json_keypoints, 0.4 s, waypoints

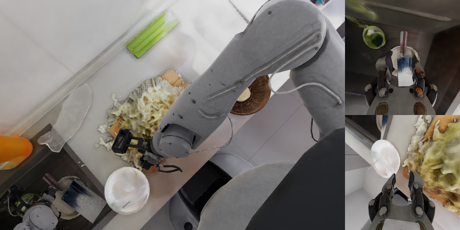R 316 102 310, 15 53 -84, 47 -78 -41, 36. L 490 466 179, 48 9 -87, 18 -98 -1, 48. Camera 247 28 1064, 14 -14 -98, -69 -72 0
{"right": {"points": [298.0, 38.9, 410.3, 302.9, 124.2, 321.4, 329.5, 80.4, 298.6]}, "left": {"points": [433.2, 455.1, 283.6, 496.4, 432.6, 178.5, 484.5, 499.3, 178.9]}}

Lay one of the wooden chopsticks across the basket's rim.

{"right": {"points": [321.1, -69.2, 448.7, 325.4, 9.7, 354.2, 355.6, -34.0, 335.8]}, "left": {"points": [416.9, 462.0, 402.4, 470.4, 431.8, 293.8, 465.6, 500.1, 294.0]}}
